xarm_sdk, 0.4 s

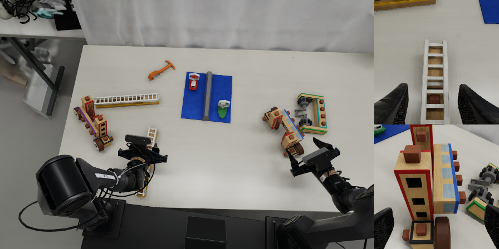R 288 -350 97, 82 31 -48, 48 -83 28, 93. L 243 193 63, 71 -1 -70, -3 -100 -1, 51. Camera -38 35 950, 39 3 -92, 11 -99 2
right.set_servo_cartesian([287.5, -350.1, 96.7, 149.9, -56.4, 55.8])
right.set_gripper_position(794)
left.set_servo_cartesian([243.3, 192.6, 63.0, -179.2, -45.4, -2.0])
left.set_gripper_position(436)

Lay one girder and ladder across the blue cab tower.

right.set_servo_cartesian([301.0, -343.7, 88.0, 150.4, -56.5, 55.7])
right.set_gripper_position(803)
left.set_servo_cartesian([255.6, 190.8, 51.9, -179.6, -45.5, -1.9])
left.set_gripper_position(441)
